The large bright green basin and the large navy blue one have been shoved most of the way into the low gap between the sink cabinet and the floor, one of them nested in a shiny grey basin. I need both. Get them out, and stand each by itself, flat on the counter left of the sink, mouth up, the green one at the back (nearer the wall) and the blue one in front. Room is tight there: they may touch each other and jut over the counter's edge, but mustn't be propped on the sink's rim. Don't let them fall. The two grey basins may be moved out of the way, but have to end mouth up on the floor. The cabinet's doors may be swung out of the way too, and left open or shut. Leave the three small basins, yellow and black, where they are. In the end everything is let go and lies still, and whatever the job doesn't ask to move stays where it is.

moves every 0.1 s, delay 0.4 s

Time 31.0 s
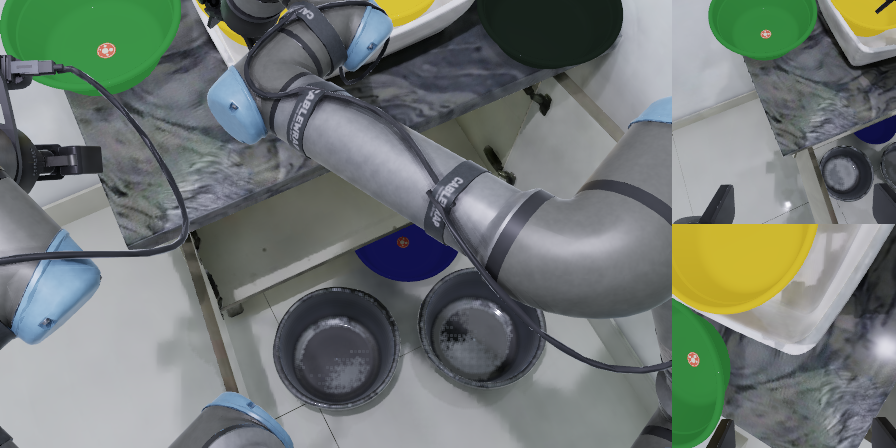C565 R466724422474594522569535437087 L421681352498587549600499506087

R522486487
R511493493
R505498497
hold
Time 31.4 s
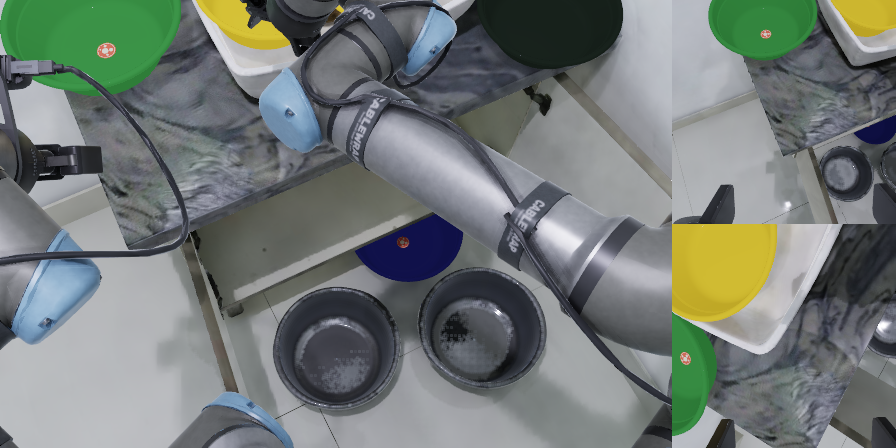C565 R481714413474594522569535437087 L421681352498587549600499506087

hold
hold
hold
R503506502
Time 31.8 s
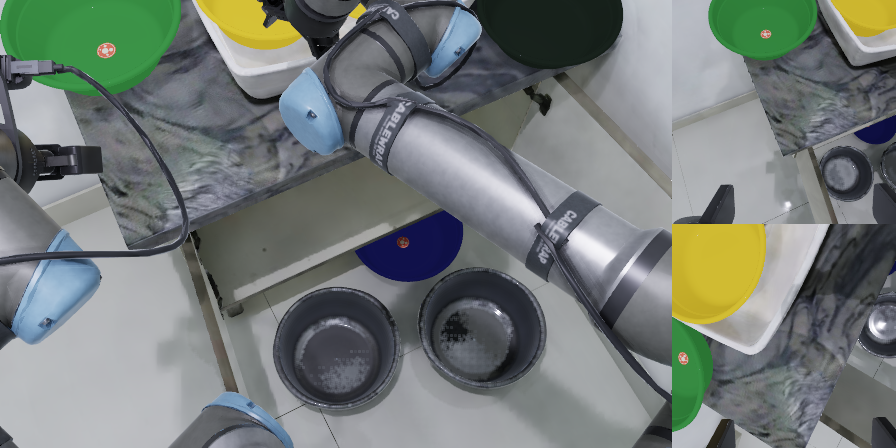C565 R485711411474594522569535437087 L421681352498587549600499506087

R513521506
R530543512500502500500
R548566515499503499500
R565582514499505498500
R579593507499505498500
R591598496499505499500
R599598484499505499500
